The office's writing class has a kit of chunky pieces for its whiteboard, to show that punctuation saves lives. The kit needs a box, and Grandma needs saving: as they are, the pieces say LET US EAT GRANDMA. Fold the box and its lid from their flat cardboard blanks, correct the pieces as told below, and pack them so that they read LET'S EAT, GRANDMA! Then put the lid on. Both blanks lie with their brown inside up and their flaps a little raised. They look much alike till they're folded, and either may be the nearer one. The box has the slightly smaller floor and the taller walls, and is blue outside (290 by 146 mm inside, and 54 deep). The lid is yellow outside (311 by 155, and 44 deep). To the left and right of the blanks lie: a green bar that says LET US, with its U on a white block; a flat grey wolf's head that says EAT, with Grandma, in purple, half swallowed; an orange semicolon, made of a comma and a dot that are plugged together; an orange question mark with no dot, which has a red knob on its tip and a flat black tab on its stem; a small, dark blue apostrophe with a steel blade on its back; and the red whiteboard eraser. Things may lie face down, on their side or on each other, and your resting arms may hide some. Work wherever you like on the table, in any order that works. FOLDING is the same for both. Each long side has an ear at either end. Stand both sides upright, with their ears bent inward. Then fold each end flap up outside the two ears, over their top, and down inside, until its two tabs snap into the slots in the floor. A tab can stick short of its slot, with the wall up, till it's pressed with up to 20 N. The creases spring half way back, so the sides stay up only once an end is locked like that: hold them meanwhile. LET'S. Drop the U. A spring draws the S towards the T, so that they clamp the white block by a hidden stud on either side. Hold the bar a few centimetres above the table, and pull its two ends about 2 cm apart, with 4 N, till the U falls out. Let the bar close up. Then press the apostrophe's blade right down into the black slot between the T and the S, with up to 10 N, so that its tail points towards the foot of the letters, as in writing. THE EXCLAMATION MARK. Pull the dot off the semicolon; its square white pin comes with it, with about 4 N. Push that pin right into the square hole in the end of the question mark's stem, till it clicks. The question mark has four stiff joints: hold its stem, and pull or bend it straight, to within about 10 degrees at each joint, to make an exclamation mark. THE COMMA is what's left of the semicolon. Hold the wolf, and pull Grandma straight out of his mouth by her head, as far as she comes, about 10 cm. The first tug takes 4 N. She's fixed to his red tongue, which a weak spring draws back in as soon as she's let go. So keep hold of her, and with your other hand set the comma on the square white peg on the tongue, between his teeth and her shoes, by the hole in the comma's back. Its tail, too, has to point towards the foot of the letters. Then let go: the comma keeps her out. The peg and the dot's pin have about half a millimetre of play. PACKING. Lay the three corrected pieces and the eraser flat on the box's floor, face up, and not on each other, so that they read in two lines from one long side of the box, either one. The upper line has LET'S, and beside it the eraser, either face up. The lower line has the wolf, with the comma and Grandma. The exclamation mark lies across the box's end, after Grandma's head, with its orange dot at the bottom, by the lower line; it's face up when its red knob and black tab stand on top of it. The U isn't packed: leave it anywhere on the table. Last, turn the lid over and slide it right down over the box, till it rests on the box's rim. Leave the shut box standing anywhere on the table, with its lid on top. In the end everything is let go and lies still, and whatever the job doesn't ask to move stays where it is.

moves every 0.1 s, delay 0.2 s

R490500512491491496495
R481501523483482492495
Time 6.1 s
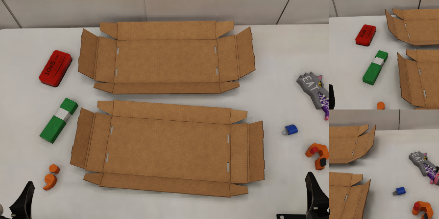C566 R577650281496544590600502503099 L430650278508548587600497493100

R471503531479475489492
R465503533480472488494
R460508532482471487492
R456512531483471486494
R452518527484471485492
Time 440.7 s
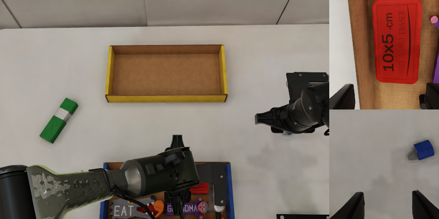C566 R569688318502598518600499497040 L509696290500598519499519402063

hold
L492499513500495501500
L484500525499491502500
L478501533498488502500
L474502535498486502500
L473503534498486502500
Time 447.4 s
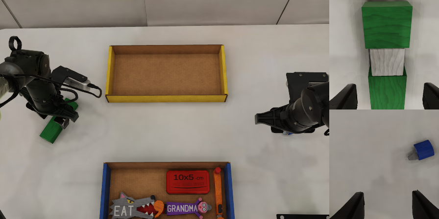C566 R569688318502598518600499497040 L428710332491598484589501454059

L499509500
L499506500
L499506500
L499507500
L498506500
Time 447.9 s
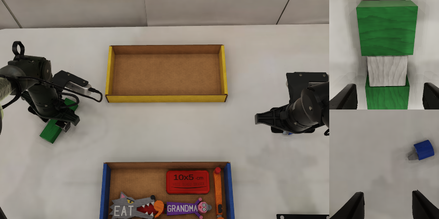C566 R569688318502598518600499497040 L428714331491598484589501454059

L498503500
hold
hold
hold
hold
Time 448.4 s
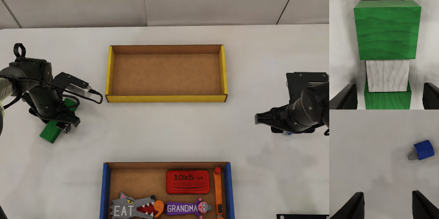C566 R569688318502598517600499497040 L428715331491598484589501454059

hold
L499500500500501500460
L499500500500501500460
L500500500500500500460
L500500500500500500466
L500500500500500500466
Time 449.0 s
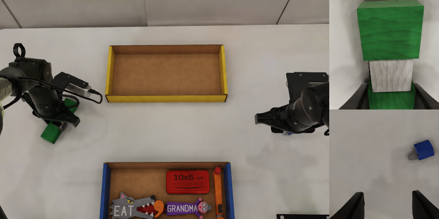C566 R569688318502598517600499497040 L428715331491598484589501454035

L500500500500500500466
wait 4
R501495519508494498500 L499482504
R501489538517487495500 L497465508
R499483553524481492505 L493461527512506504490
R497477560527478491505 L488463545525513508490
R493472560527477491500 L488467559534518510490
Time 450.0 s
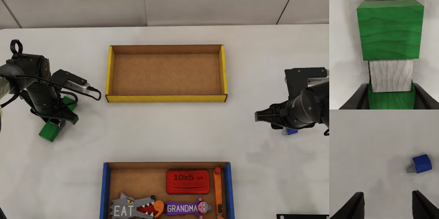C566 R570686325503596529600495506042 L427709333491598486589502455035

R489469557527476491500 L492468569537521510490
R486464554528477490500 L501463569537523509490
R485461553528478490500 L507457568537524508490
R479459548528477490506 L515449563537525508490
R474458543527476492506 L520443560537525507490
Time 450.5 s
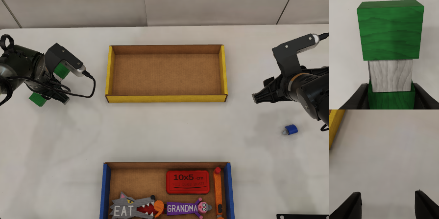C566 R566676349499577564590472534045 L424696359481590540570540441035

R461453539529471491506 L530439551535527505490
R452447537532466491500 L539438544533528503490
R449447529532466490500 L549432535533531502490
R450449521530469490500 L556427529535533503490
R450454510527470492500 L557428518533532503490
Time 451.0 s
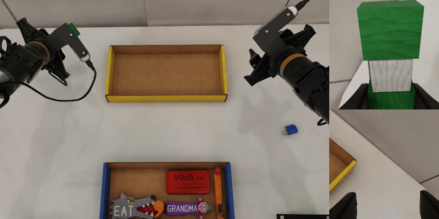C566 R553661362478552582569449551052 L433679377496566575547567443035

R447458502525470494500 L556432510530530502490
R446462494524469494506 L557441497525529500490
R447462489524469494506 L560448487521531499490
R449464482525469494506 L560452479519531499490
R451466477525469495500 L559453474518531498490
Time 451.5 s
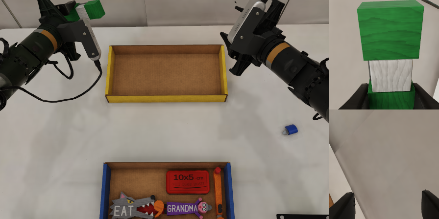C566 R533648363447528580541426553058 L454658380531536588522587457035

R452469470524468496500 L555455467517531498490
R455471465524468496500 L553457462517530498490
R458475459523468497500 L550461456515530498490
R461478454523468498500 L547464452515530498490
R466481449521467499507 L543468447514531499490
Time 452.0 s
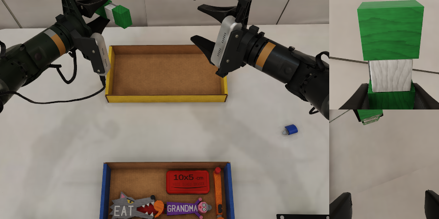C566 R513637350415510552512408537061 L476644367568517571506596471035

R471483446521467499507 L540471444513531499490
R482488462514477500500 L527478459509522499490
R491491479508488501500 L515484476505512499490
R497494493503496501500 L507488490503504499490
R498494498 L504490495
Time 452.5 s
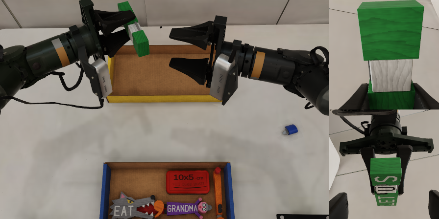C566 R505634335403504524501402521067 L487638353586510549499598481035

R499495499 L503490496
R499495499 L503490497
R499495500 L503490497
R499495500 L503490497
R499494500 L503490497
R499495500 L503490497
R499495500 L503490497
R499494500 L502491497
R499495500 L501493499
R499495500 L500495500
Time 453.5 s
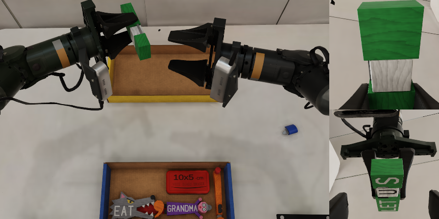C566 R505634335403504524501402520067 L488636351587510548499598482035

R499495500 L500496500
R499495500 L501496500
R499495500 L501496500
R499495500 L500496500
R499496499 L500496501
R500498499 L500496501
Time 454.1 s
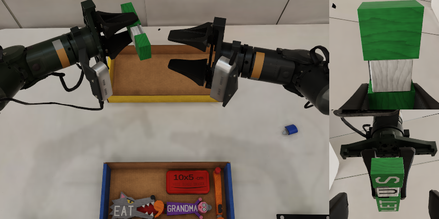C566 R504633335403503523502402520067 L488636351587510548499598482035

L500496501
L500496500
L500496501
L500496501
R490500501500499501500 L500496501
R481501503500498502500 L500496501
R480502504 L500496501
R482501506 L500496501
R485501507 L500497500
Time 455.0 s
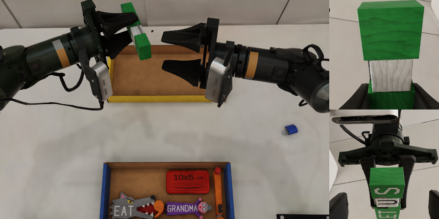C566 R499633334402501519502402519067 L488636351587509548499598482035

R487500508 L500498500
R489500508
R491501508
R492501507
R495501506
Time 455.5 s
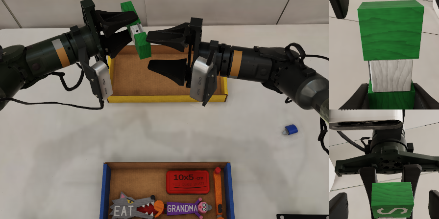C566 R494633335402501519503402519067 L488636351587509549500598483035

R494500506
R493500507
R495500507
R498501506
R500500505
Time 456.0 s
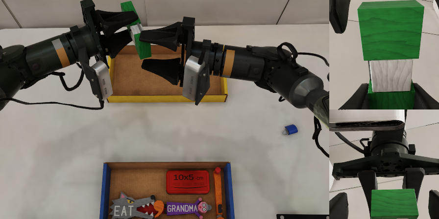C566 R491633336402501519503402519067 L488636351587509548500598483035

R500500505
R500500505
R500500505
R500500505
R500500505
R500500504
R500500502
hold
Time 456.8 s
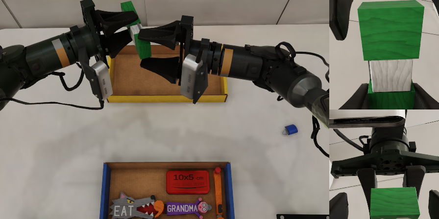C566 R491633337402501521503402519067 L488635351587509548500598483035

hold
hold
R500500500500499500460
R500500500500499500460
R500500500500499500460
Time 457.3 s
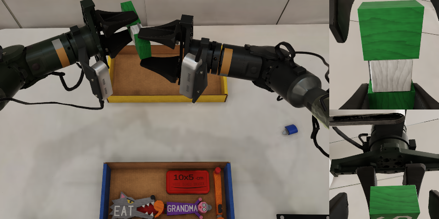C566 R491633337402501521503402519053 L488635351587509548500598483035

R500502499500499500466
R501502499500499500466
R501502499500499500466
R500502499 L500499500500500500532
R500502498 L500499500500500500532
